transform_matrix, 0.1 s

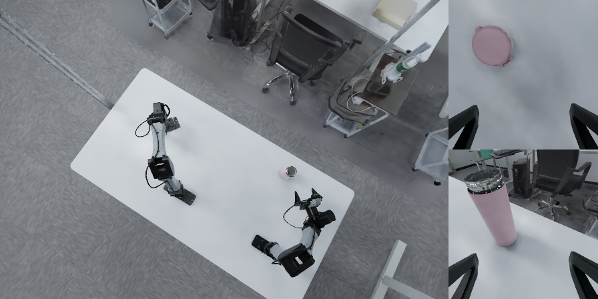R 376 -306 116, 68 64 -34, 66 -75 -9, 98. L 281 543 129, 9 2 -100, 82 -57 6, 98. Camera 113 72 1493, 17 10 -98, 52 -85 1
right matrix: 0.310 0.660 0.684 0.376 0.168 -0.746 0.644 -0.306 0.936 -0.085 -0.342 0.116; gripper: 0.098
left matrix: 0.569 0.817 0.088 0.281 0.820 -0.573 0.019 0.543 0.066 0.062 -0.996 0.129; gripper: 0.098

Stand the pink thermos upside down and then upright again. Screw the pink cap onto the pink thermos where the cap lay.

right matrix: 0.226 0.762 0.607 0.377 0.125 -0.641 0.758 -0.289 0.966 -0.096 -0.240 0.097
left matrix: 0.446 0.893 0.058 0.284 0.894 -0.448 0.025 0.575 0.048 0.041 -0.998 0.117
